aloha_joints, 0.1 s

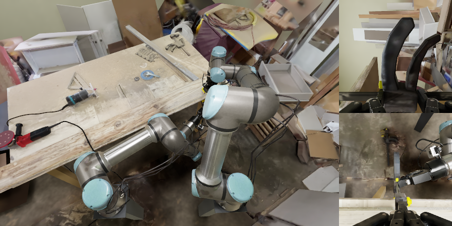R joints 79 -66 93 -118 -90 -38, 634 -296 103, 0 0 -100, -45 89 0, 0. L joints 33 2 64 -247 -76 -90, 619 -295 -104, 73 -68 2, 1 -2 -100, 56. Camera -143 -10 1034, 55 -1 -84, -4 -100 -2
[0.569, 0.035, 1.118, -4.318, -1.319, -1.570, 0.64, 1.380, -1.148, 1.631, -2.053, -1.575, -0.662, 0.00]

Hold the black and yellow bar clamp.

[0.568, 0.035, 1.118, -4.318, -1.318, -1.569, 0.19, 1.380, -1.143, 1.637, -2.064, -1.575, -0.662, 0.00]
